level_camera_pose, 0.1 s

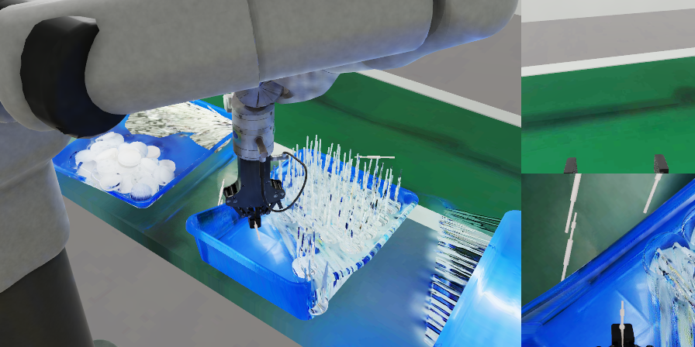R -6 592 641, 0 100 1, 98 -1 20, 2. L -168 529 1086, 67 32 67, 70 1 -71, 70. Camera 634, 0 62 79, 100 -1 0
R498648410500600501598499520002 L458632522567532567570501429070

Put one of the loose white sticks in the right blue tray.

R499651409500600500598500521000
